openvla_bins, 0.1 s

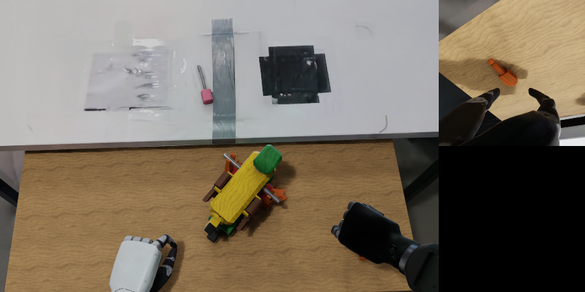R 265 172 930, 20 8 98, -90 -38 21, 44, tips 0 98 171, 1 159 187, -13 98 116, -31 103 119, -51 105 116. L -83 195 917, 73 -20 65, -4 -97 -26, 0, tips 37 101 169, 37 123 179, 37 94 119, 53 96 115, 70 102 112. Camera 905, 0 -42 -91

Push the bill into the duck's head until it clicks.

128 129 129 125 119 115 127 128 128 128 128 128 128 128 128 128 128 128 128 128 128 128 128 128 128 128 128 128 0 128 128 128 128 128 128 128 128 128 128 128 128 128 128 128
